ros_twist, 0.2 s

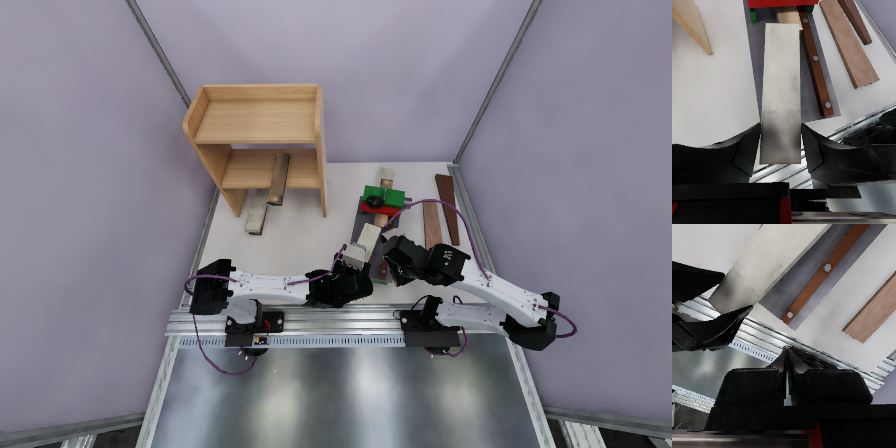R 103 -162 193, 42 24 -87, 44 -90 -4, 0. L 139 -44 149, 78 -37 -50, -39 -92 7, 60. Camera -180 11 964, 52 1 -85, -1 -100 -1

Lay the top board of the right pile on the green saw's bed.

right_twist: {linear: {x: 0.000, y: 0.000, z: 0.000}, angular: {x: 0.00, y: 0.00, z: 0.00}}
right_gripper: {position: 0.000}
left_twist: {linear: {x: 0.020, y: -0.012, z: -0.026}, angular: {x: 0.08, y: -0.01, z: 0.05}}
left_gripper: {position: 0.048}
